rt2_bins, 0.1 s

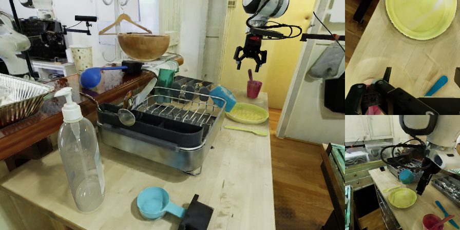R 448 -393 162, -2 29 -96, 87 47 13, 84. Camera 392 585 378, 37 -81 -45, -91 -42 2

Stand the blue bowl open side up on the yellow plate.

0 132 138 128 135 132 120 0
